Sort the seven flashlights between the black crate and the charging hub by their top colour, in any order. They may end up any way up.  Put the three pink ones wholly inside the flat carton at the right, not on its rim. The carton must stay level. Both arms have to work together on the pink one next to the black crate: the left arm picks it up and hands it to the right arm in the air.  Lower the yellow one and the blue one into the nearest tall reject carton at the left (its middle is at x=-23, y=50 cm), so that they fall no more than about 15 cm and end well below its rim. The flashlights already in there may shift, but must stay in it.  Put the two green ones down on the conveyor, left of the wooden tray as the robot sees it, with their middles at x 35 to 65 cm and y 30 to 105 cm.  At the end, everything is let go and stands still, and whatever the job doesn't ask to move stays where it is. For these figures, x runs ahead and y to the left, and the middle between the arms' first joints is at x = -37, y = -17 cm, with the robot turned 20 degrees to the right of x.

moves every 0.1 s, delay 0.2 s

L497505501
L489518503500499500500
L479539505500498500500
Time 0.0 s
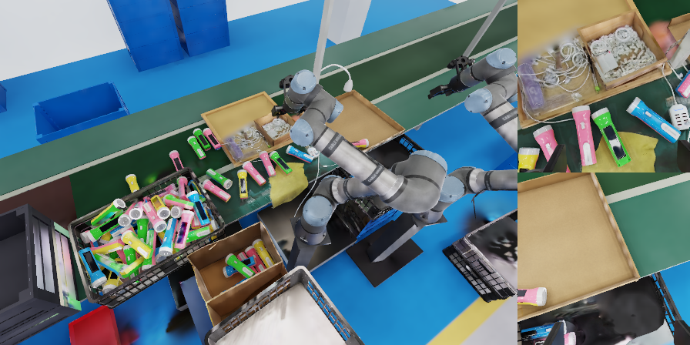C553 R711692505493588547598498519087 L531692472493588547598499518087

L467564507500496500500
L460588506500495500500
L457609502499493500500
L460624496499492501500
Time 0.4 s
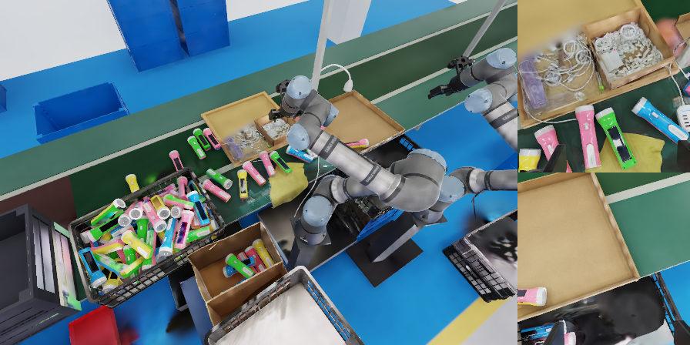C553 R711692505493588547598498519087 L526703473491588547598499520087

L471599495499494500500
L478603489499494501500
L486603484499494500500
L493606479500493500500
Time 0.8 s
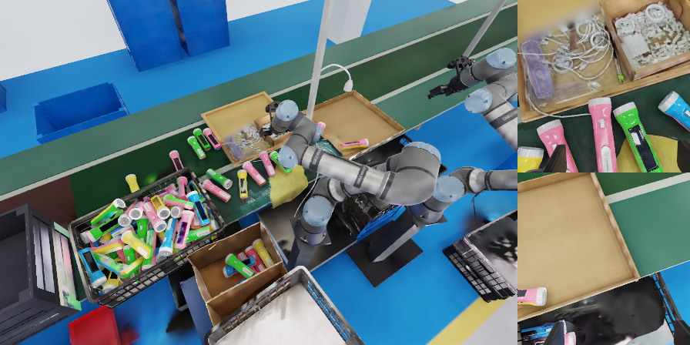C553 R711692505493588547598498519087 L517729473489588546597499525087

L500602477500493500500
L505588477500494500500
L507566482500496500500
L506543487
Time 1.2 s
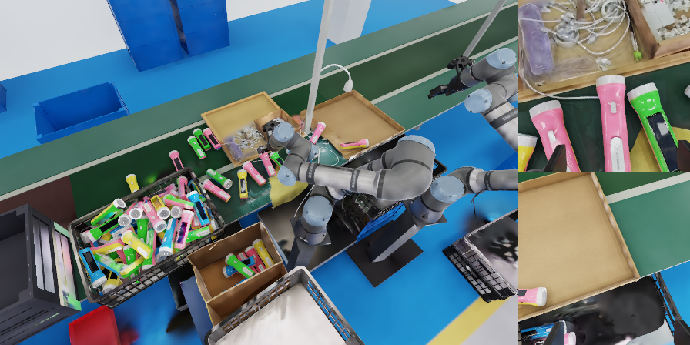C553 R711692505493588547598498519087 L515754468486588545595500531087

L504525492
L502513496
L501506498
L500503499
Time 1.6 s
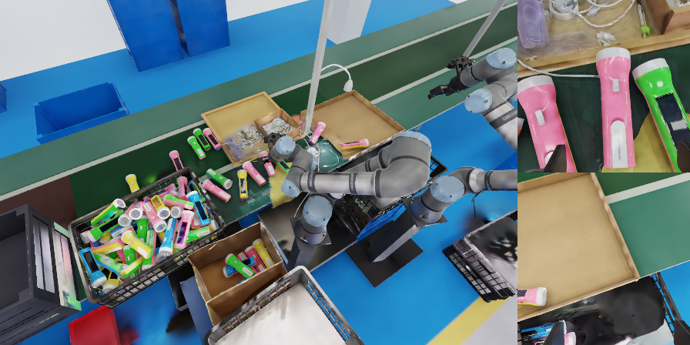C553 R711692505493588547598498519087 L516764465485588545595500533087

L500501500
hold
hold
hold
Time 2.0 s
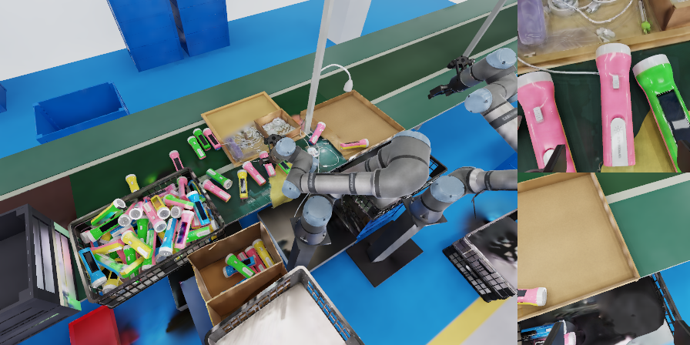C553 R711692505493588547598498519087 L516765465485588545595500533087

L499503504500500500465
L498506507500500500465
L497510510500500500465
L496513512
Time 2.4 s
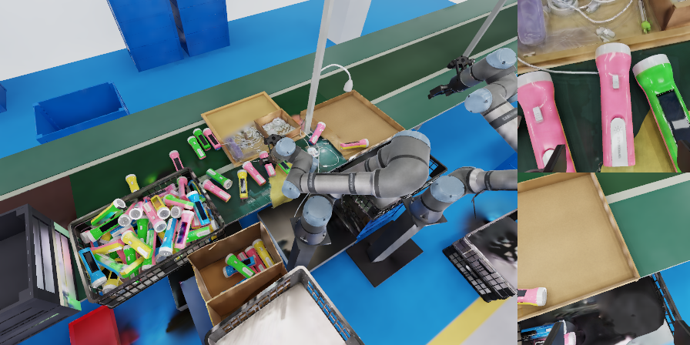C553 R711692505493588547598498519087 L516765465485588545595499533087

L496515513500500500477
L496516514500500500492
L496517514
L496517514
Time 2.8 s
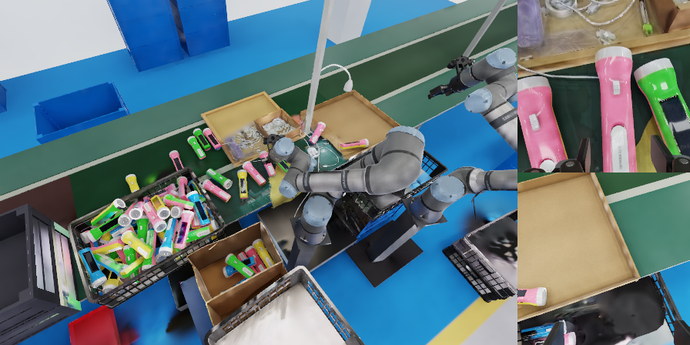C553 R711692505493588547598498519087 L515768468485588545595499533052

L496517514
L496517514
L496517513
L496516513
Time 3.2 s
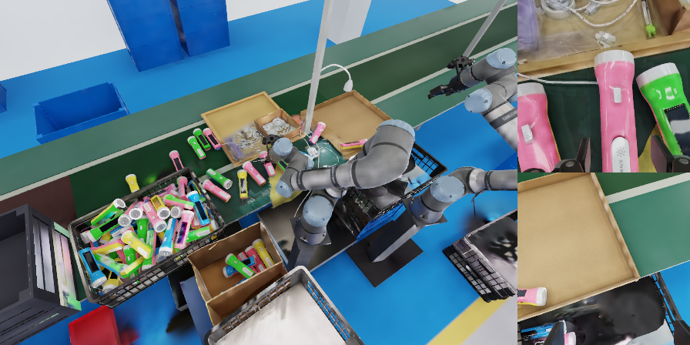C553 R711692505493588547598498519087 L514772472485588545595499533052

L495516513
L495517512
L496517511
L496517510
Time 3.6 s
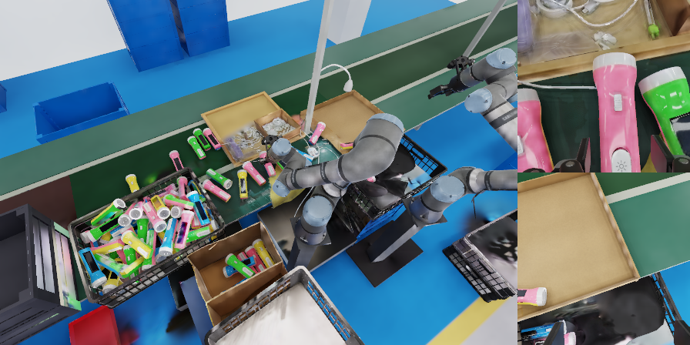C553 R711692505493588547598498519087 L513777475485588545595499533052

L497515509
L497514508
L497513507
L497512507
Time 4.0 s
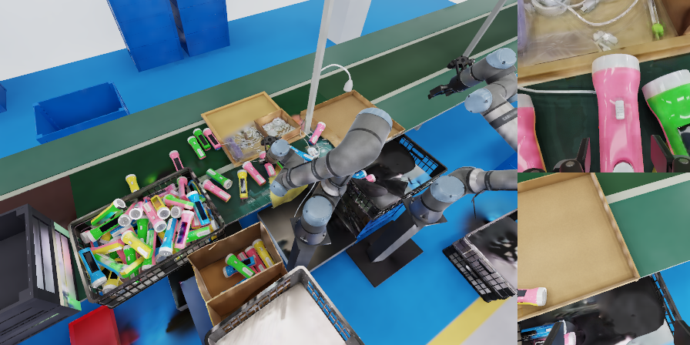C553 R711692505493588547598498519087 L513781477485588545595499533052

L497511507
L497511506
L498511506
L498511506
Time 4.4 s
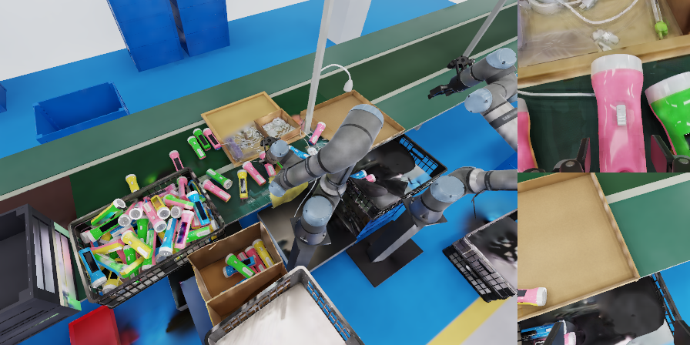C553 R711692505493588547598498519087 L512784479485588545595499533052

L498512506
L497512506
L497512506
L497511506
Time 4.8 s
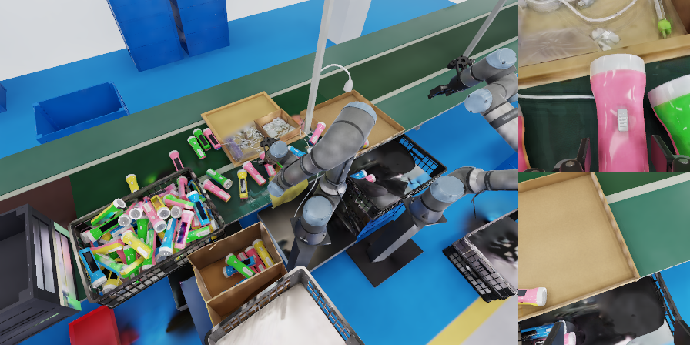C553 R711692505493588547598498519087 L512786480485588545595499533052

L497511506
L498511506
L498508505
L499505504
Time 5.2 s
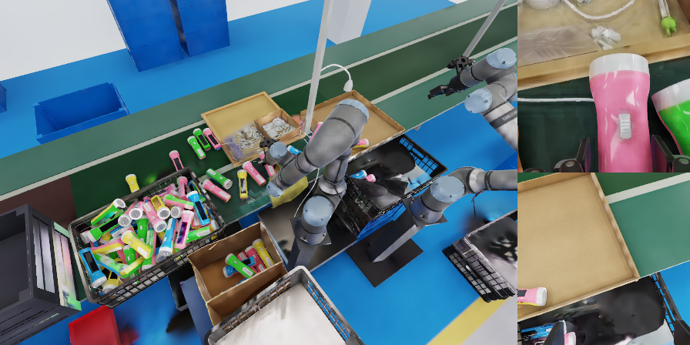C553 R711692505493588547598498519087 L511789482485588545595499533052

L499502502500500501495
L499501501500500501495
L499500501500500501460
L500500500500500500460
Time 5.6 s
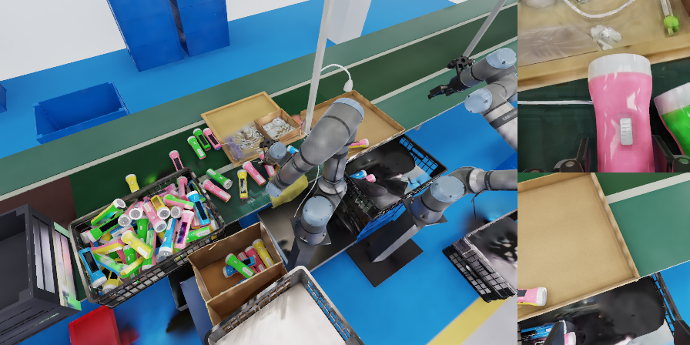C553 R711692505493588547598498519087 L511791482485588545595500533050

L500500500500500500460
L500500500500500500460
L503483491500500500460
L506466483500500500460
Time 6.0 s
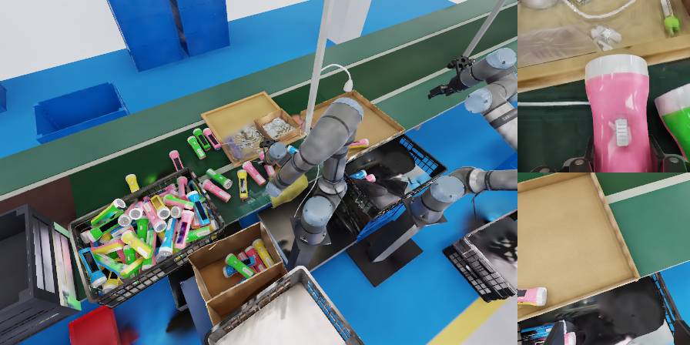C553 R711692505493588547598498519087 L511791482485588545595500532042

L518448477500501500460
L529436474500502500490
L547435480500504500490
L562438487500506500490
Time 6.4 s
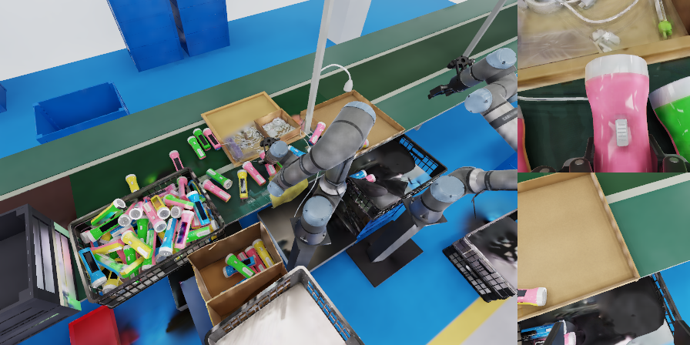C553 R711692505493588547598498519087 L513782479485588545595500532042

L573443494500508500490
L559459497500507500490
L561460499500507500490
L564459500500508500490
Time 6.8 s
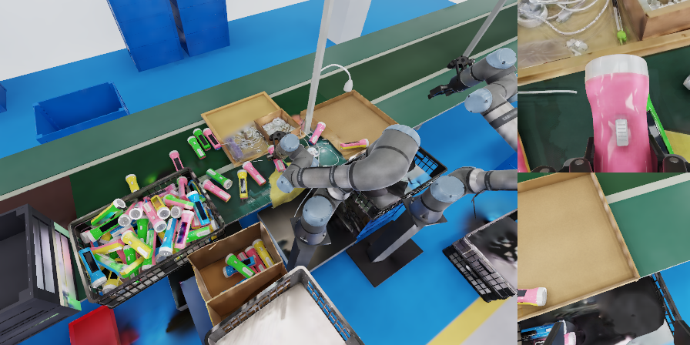C553 R711692505493588547598498519087 L527767476487588545596500527042

L571455501500508500490
L577452502500509500490
L561462501500507500490
L563461501500507500490
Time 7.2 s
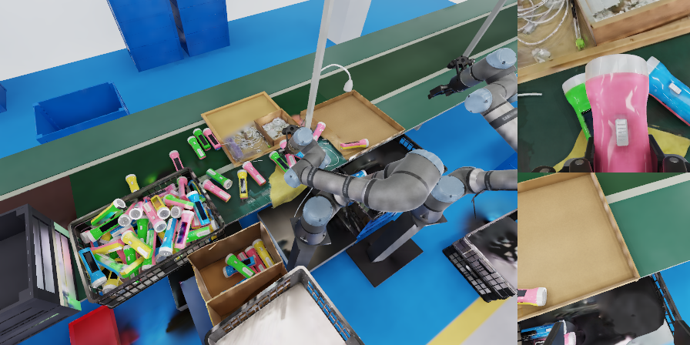C553 R711692505493588547598498519087 L543758476490588546598500521042

L565460501500508500490
L571455501500509500490
L577452502500509500490
L561462501500507500490
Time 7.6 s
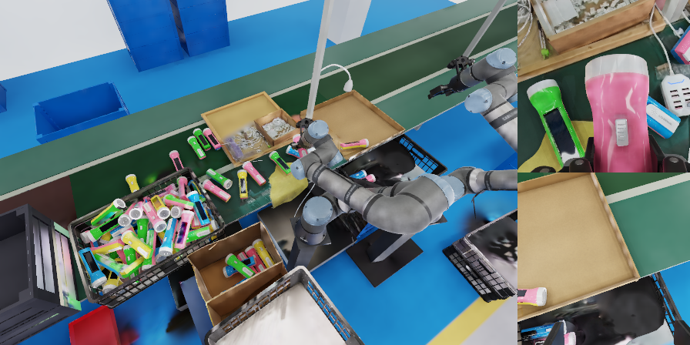C553 R711692505493588547598498519087 L561747477494588546599500514042

L563461501500507500490
L565459501500508500490
L571456502500508500490
L577452502500509500490
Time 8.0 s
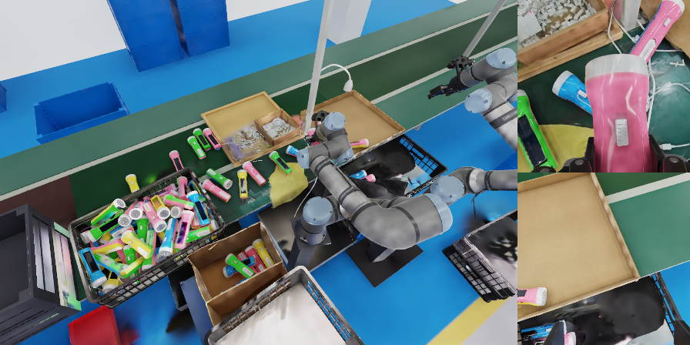C553 R711692505493588547598498519087 L575738477496588547600500508042

L561463501500507500490
L563461501500507500490
L565460501500508500490
L571456501500509500490
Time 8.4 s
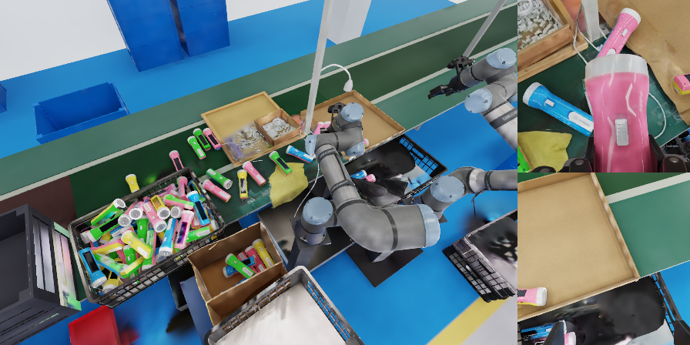C553 R711692505493588547598498519087 L591728478499588547600500501042

L577452502500509500490
L561463501500507500490
L563462501500507500490
L561463501500507500490
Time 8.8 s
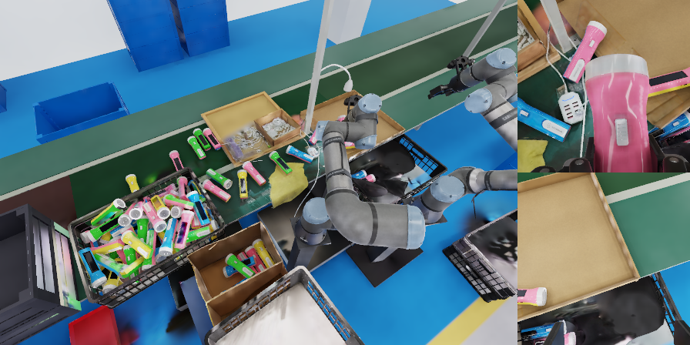C553 R711692505493588547598498519087 L608717478503588547600500494042

L564461501500508500490
L550469501500506500490
L535479500500504500490
L520488500
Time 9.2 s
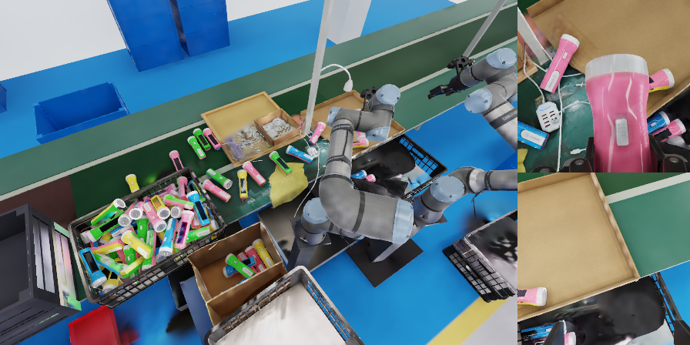C553 R711692505493588547598498519087 L622709479505588547599500488042

L510494500
L504497500
L502498500
hold
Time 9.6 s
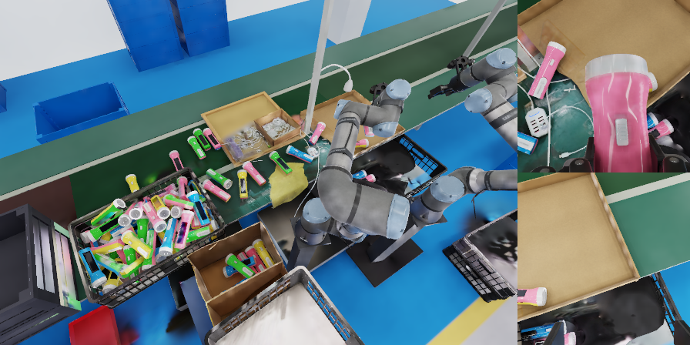C553 R711692505493588547598498519087 L627706479506588547599500487042

hold
hold
hold
hold
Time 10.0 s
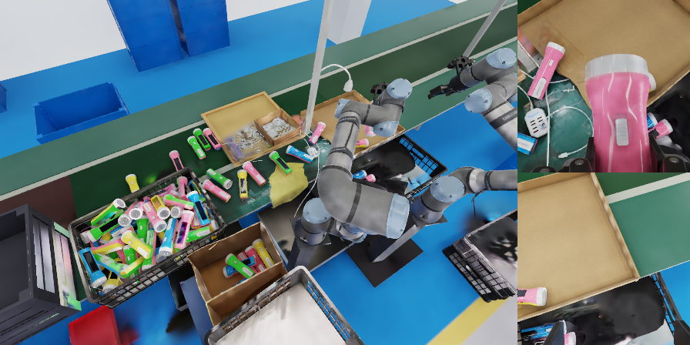C553 R711692505493588547598498519087 L628705479506588546599500487042

L501502504
L506505517
L514512537
L523520560
L532533583
L540548602
L545565616
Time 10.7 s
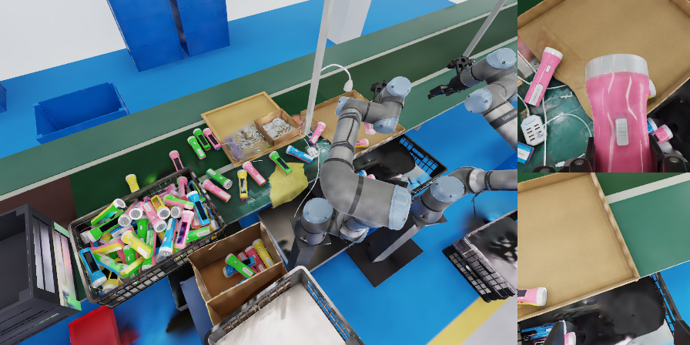C553 R711692505493588547598498519087 L632710492506588546599500487042

L536556592
L538570596
L539584597
L531570576
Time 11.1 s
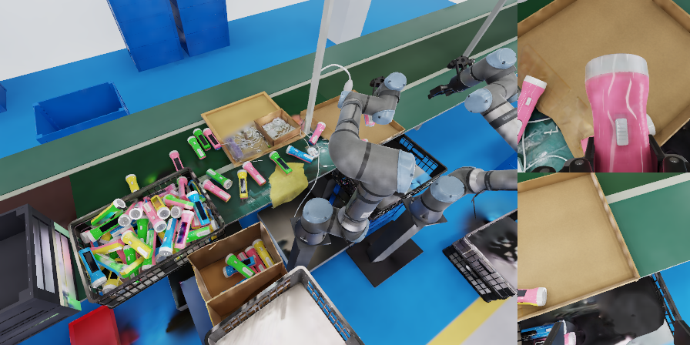C553 R711692505493588547598498519087 L642724516506588546599500487042

L533584579
L532594577
L525577559
L524585558
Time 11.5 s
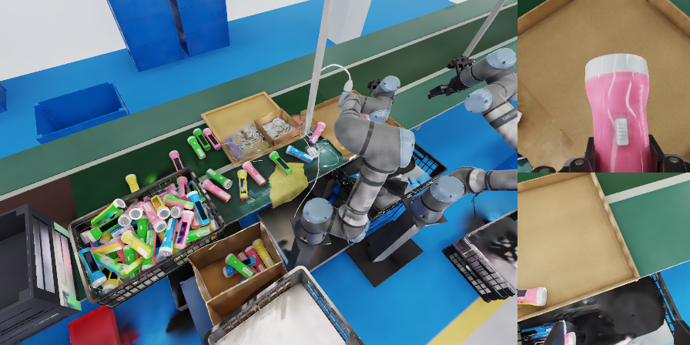C553 R711692505493588547598498519087 L649741534506588546599500487042

L522585551
L519582545
L515568535
L510547523
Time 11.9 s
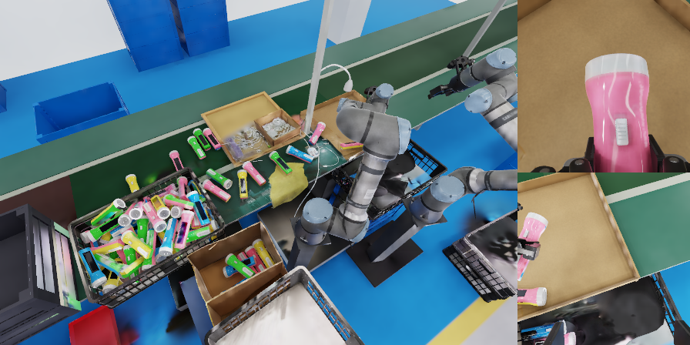C553 R711692505493588547598498519087 L655764549506588546599500487042

L506528513
L504515507
L502507503
L502503502
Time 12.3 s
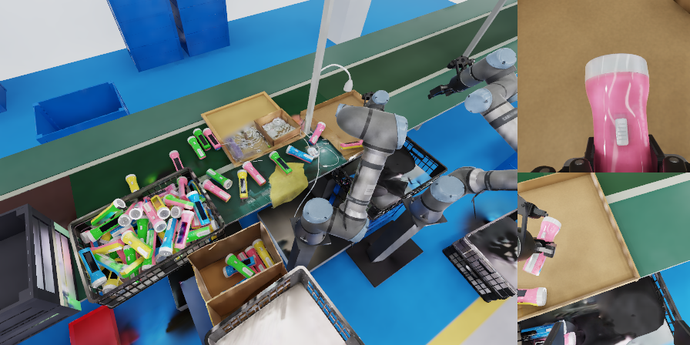C553 R711692505493588547598498519087 L657772553506588546599500487042

hold
hold
L500497499
L499497499
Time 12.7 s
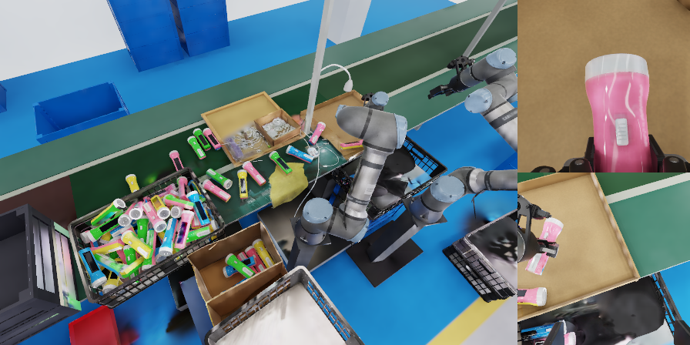C553 R711692505493588547598498519087 L658774554506588546599500487042

L499498499
L499498499
L499498499
hold
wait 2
